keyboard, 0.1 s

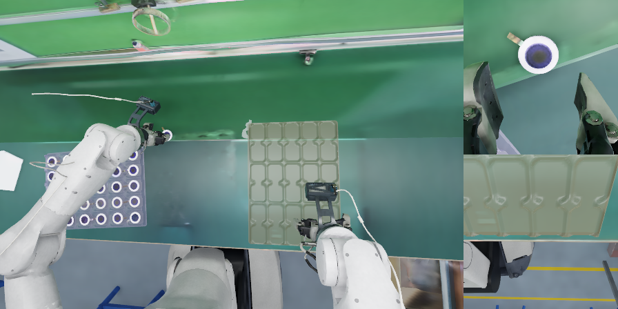R 139 679 -144, 0 100 8, 100 0 0, 125. L -372 779 124, 9 97 24, 94 0 -35, 62. Camera 835, -15 99 6, 99 15 0

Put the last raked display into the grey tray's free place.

R> z2
